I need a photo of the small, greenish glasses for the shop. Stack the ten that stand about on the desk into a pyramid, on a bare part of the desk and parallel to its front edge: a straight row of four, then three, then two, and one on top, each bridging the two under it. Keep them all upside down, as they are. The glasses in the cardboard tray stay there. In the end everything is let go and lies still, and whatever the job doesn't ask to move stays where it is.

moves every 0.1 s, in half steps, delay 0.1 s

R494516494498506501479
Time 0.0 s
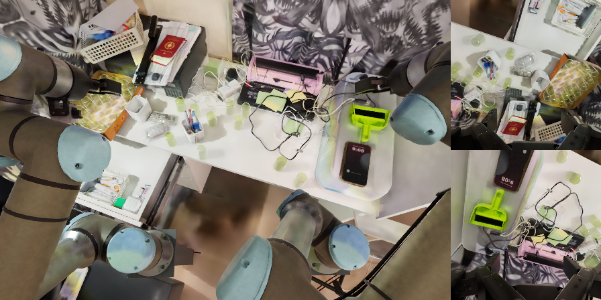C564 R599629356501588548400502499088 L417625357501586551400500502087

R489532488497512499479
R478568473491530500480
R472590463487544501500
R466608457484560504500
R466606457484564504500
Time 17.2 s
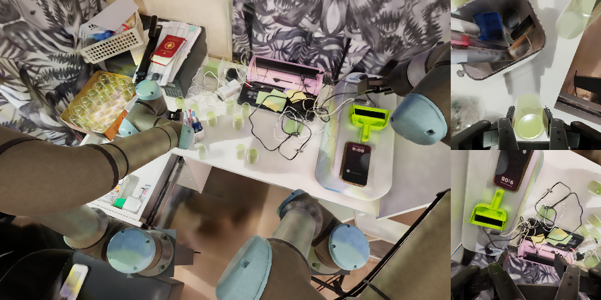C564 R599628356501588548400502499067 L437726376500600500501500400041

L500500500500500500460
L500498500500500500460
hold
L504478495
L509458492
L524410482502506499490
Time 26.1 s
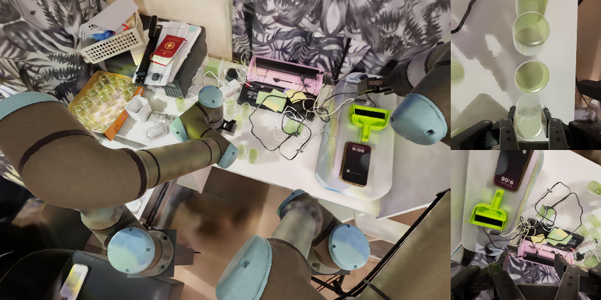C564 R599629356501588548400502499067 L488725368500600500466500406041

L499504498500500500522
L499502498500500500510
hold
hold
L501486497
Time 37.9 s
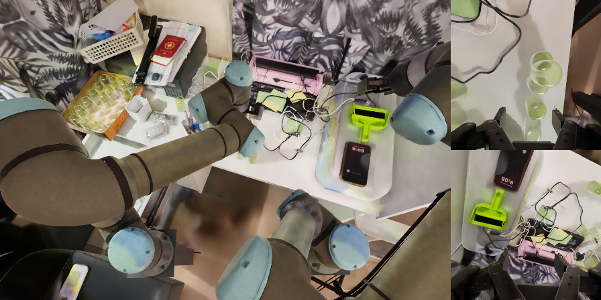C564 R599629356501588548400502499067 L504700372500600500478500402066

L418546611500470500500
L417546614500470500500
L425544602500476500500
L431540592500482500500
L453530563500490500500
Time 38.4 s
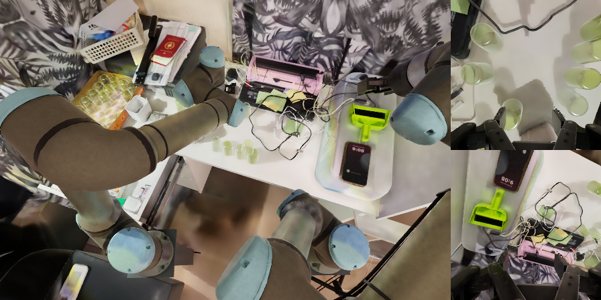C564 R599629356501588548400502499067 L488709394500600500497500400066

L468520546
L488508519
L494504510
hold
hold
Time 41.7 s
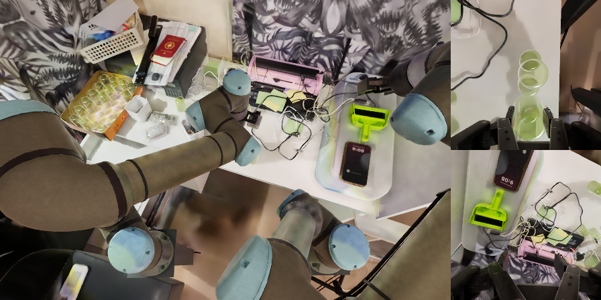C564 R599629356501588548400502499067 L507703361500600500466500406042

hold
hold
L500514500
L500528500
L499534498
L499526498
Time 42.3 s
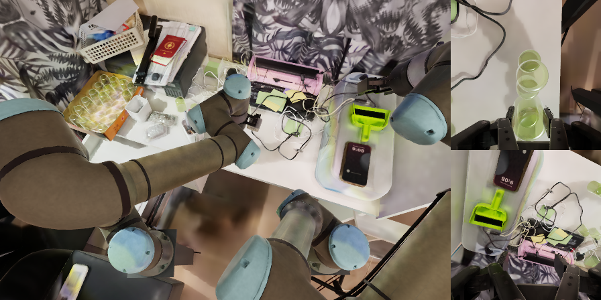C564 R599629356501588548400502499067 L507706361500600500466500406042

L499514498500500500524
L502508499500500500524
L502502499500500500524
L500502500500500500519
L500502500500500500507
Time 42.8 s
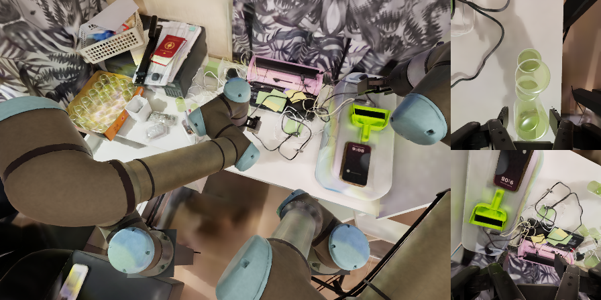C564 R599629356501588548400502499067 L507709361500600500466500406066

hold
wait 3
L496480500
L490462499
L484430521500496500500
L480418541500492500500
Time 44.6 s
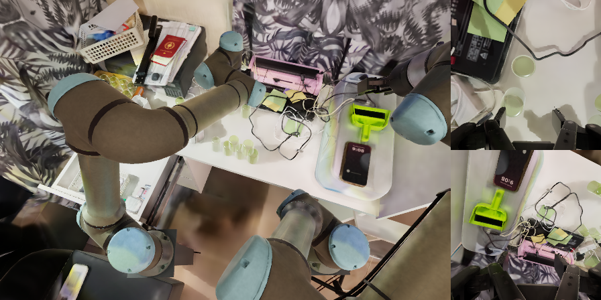C564 R599629356501588548400502499067 L504710412500600500499500400066

L499508523
L500502512
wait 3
L500518500
L500536500
L500562500
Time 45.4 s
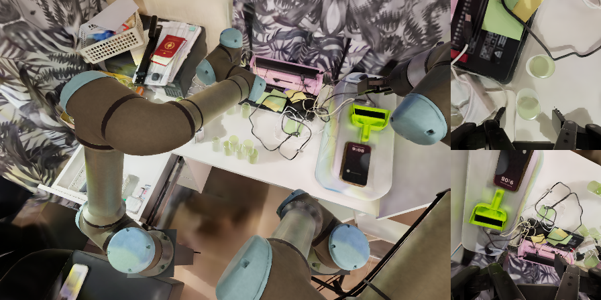C564 R599629356501588548400502499067 L504714417500600500500500400066

L499572498
L499560498500500500493
L499542498500500500493
L500518500500500500460
L500510500498500501460
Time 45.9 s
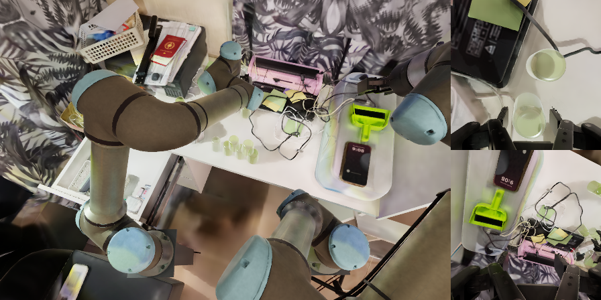C564 R599629356501588548400502499067 L504725417500600500500500400059

L500502500498500501460
L500500500500500500460
L500500500500500500460
L500500500500500500460
L499500498500500500460
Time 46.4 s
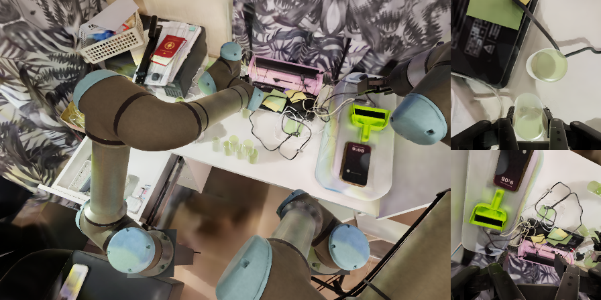C564 R599629356501588548400502499067 L504726417500600500500500400041

hold
hold
hold
hold
L496482489
L493462479
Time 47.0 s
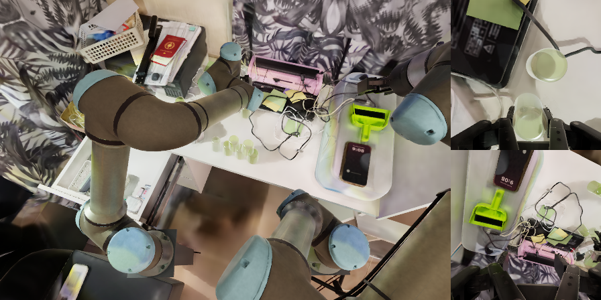C564 R599629356501588548400502499067 L504726416500600500500500400040

L485434437500508500490
L481422402500518500490
L475424367500530500490
L477434362500534500490
L474442356500536500490
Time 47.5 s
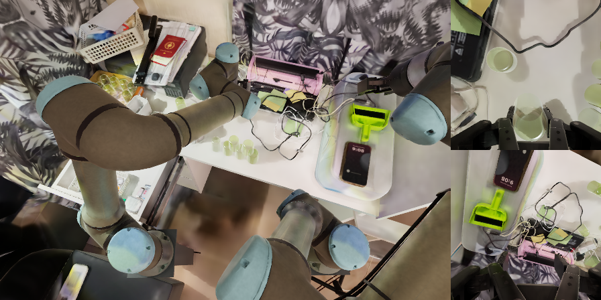C564 R599629356501588548400502499067 L499711395500600499486499401040

L475444355502534499490
L475452371500526500490
L481460389500520500490
L488486431500510500490
L492508454
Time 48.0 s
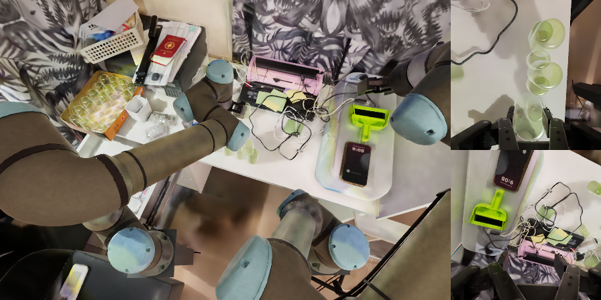C564 R599629356501588548400502499067 L495702369500600499468499405040

L498516485
L499506494
hold
hold
L501512502
L503526501
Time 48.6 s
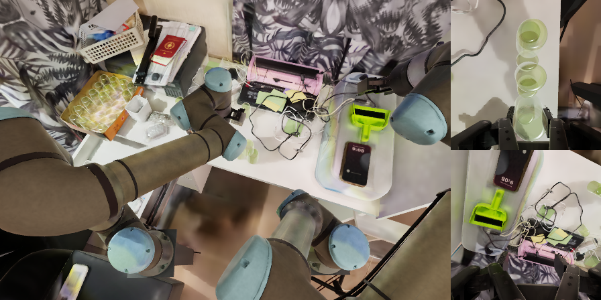C564 R599629356501588548400502499067 L494704365500600500467500406040

L500532500
L500526500
L500516500500500500526
L500510500500500500526
L499504498500500500526
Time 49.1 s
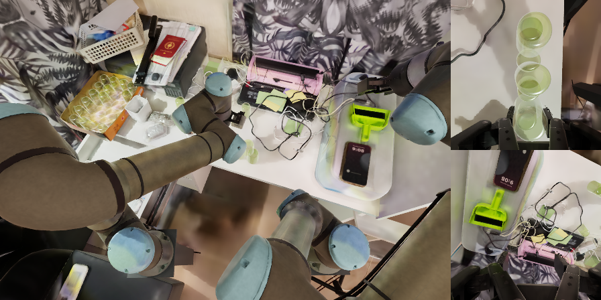C564 R599629356501588548400502499067 L494709366500600500467500406046

L499502498500500500521
L499502498500500500509
hold
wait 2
L502482499500500500493
L502464499500500500493
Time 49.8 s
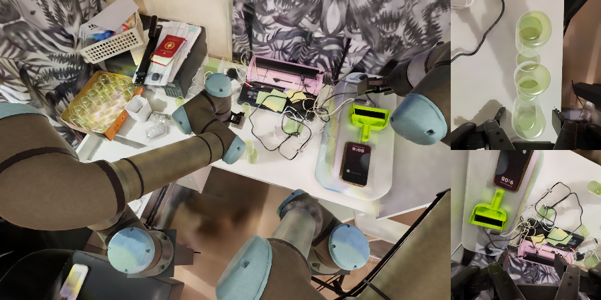C564 R599629356501588548400502499067 L494709365500600500467500406066

L514432513500500500493
L524418526
L546438566
L558472594
L570518619
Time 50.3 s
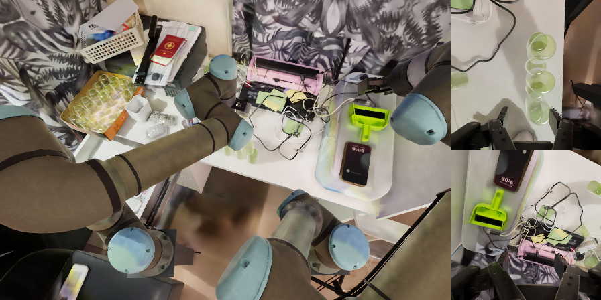C564 R599629356501588548400502499067 L501696375500600500467500406059

L568538620
L566554621
L567554623
L562552610
L556548599
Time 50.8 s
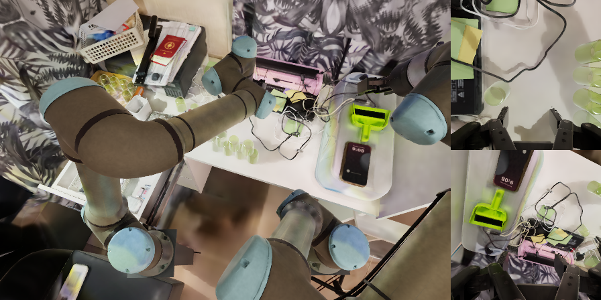C564 R599629356501588548400502499067 L515705399500600500467500406059

L536534567
L525522548
L508510518
L503506510
hold
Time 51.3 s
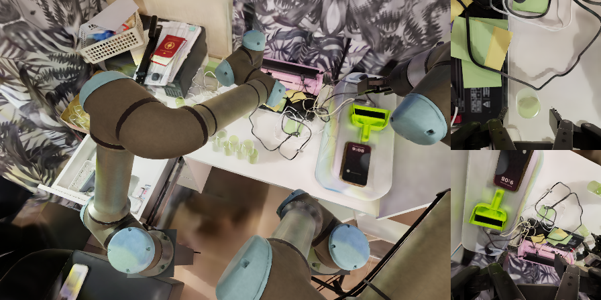C564 R599629356501588548400502499067 L522710411500600500467500406059

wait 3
L500520500
L500538500
L500560500
L500570500
L500560500
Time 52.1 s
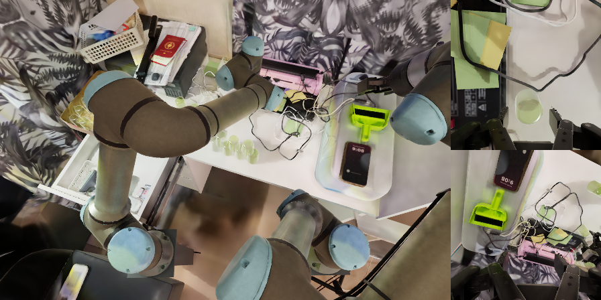C564 R599629356501588548400502499067 L522718412500600500467500406059

L500542500
L500516500500500500460
L500506500500500500460
L500498500500500500460
L500498500500500500460
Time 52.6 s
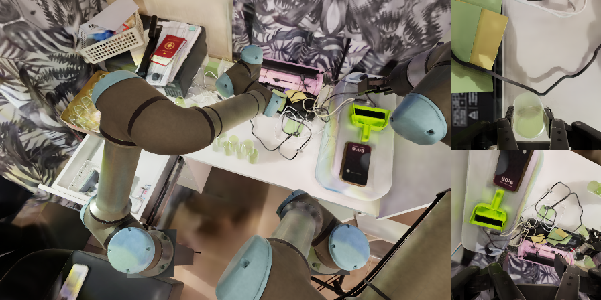C564 R599629356501588548400502499067 L522724411500600500467500406043

L500498500500500500460
L500498500500500500460
L500482500500500500460
L500464500
L500418496
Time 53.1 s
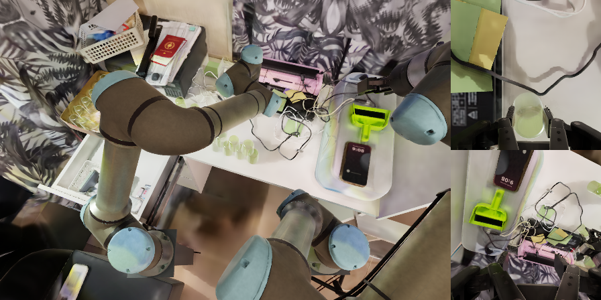C564 R599629356501588548400502499067 L522723411500600500467499406042

L499386489
L496364465
L494366446
L489386412
L484406392
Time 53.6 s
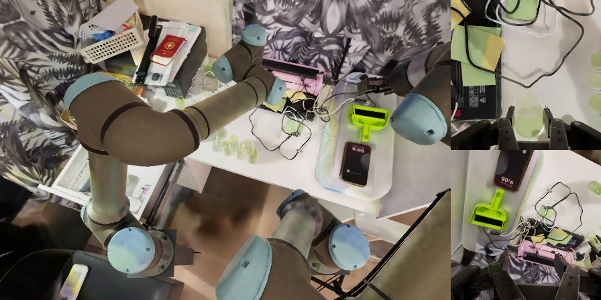C564 R599629356501588548400502499067 L521699404500600500467500406042

L482436370
L480450364
L480466360
L481468361
L484476383
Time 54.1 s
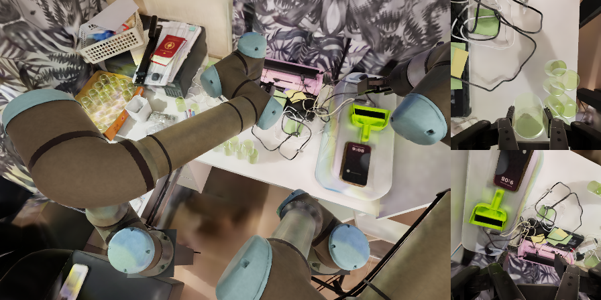C564 R599629356501588548400502499067 L516686372500600500467500406042

L486482402
L492502440
L494516462
L499516489
L500504496
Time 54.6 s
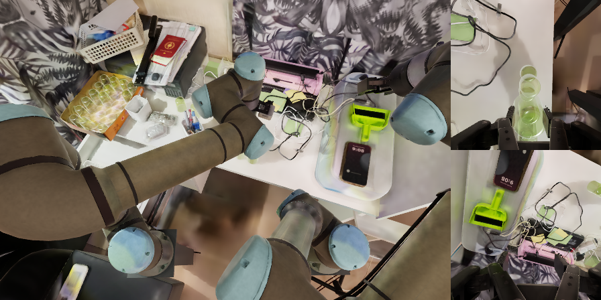C564 R599629356501588548400502499067 L514686358500600500467500406042

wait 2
L500512500
L500526500
L500532500
L500528500
L500516500501500502525
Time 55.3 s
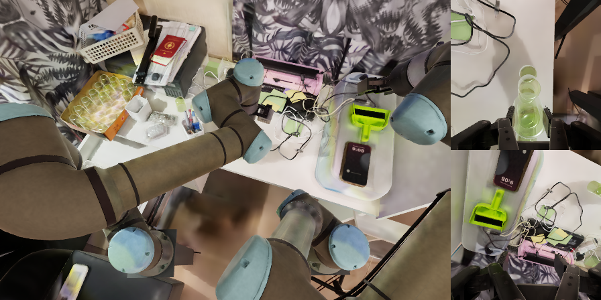C564 R599629356501588548400502499067 L514690358500600500467500406042

L500510500501500502525
L500504500500500500525
L499504498498500501519
L499502498498500501508
hold
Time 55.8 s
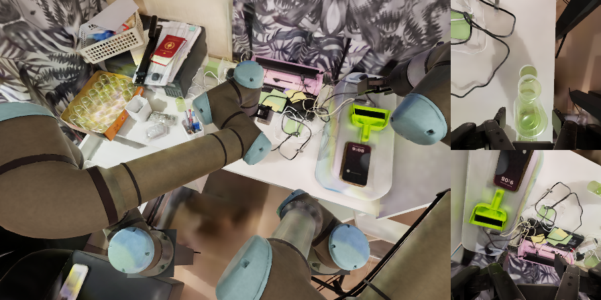C564 R599629356501588548400502499067 L514691358500600500467500406066

hold
hold
L496484500
L489466501
L464448525500510500500
L441444550500520500500
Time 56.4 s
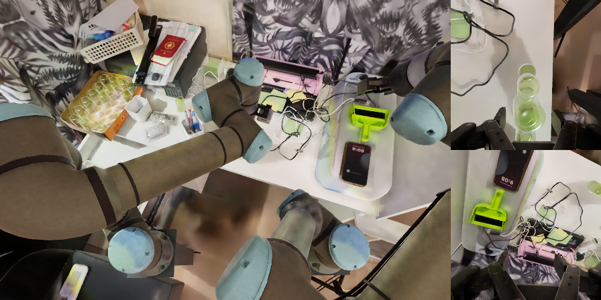C564 R599629356501588548400502499067 L512687359499600500466499406066

L418466579500538500500
L414486588500548500500
L413510593500560500500
L419514592499564498500
L421520591499570498500
